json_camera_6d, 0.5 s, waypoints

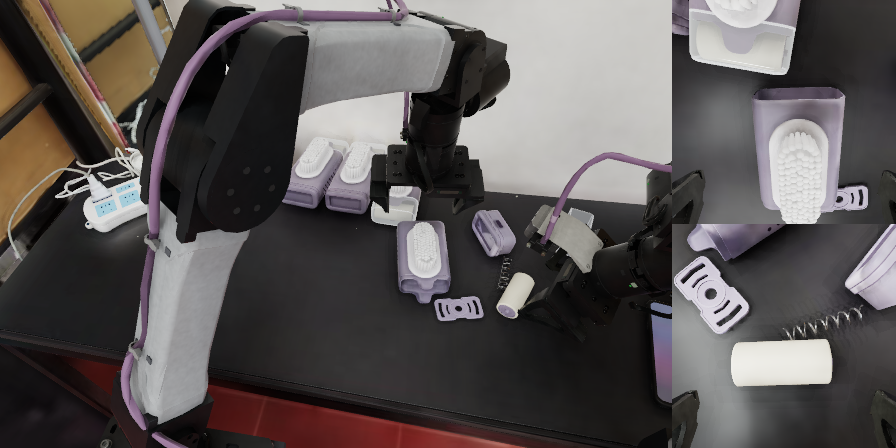R 273 84 571, -40 30 87, 62 -60 50, 89. L 121 -26 613, 7 57 82, 99 3 -11, 90. Camera 562, -8 -65 -75
{"right": {"position": [0.273, 0.084, 0.571], "rotation": [-0.671, -0.739, -0.054, 0.623, -0.603, 0.498], "gripper": 0.089}, "left": {"position": [0.121, -0.026, 0.613], "rotation": [0.087, -0.824, 0.559, 0.994, 0.033, -0.106], "gripper": 0.090}}

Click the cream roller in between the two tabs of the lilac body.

{"right": {"position": [0.269, 0.081, 0.566], "rotation": [-0.664, -0.735, -0.136, 0.598, -0.632, 0.493], "gripper": 0.090}, "left": {"position": [0.131, -0.018, 0.616], "rotation": [0.067, -0.809, 0.584, 0.995, 0.014, -0.096], "gripper": 0.090}}
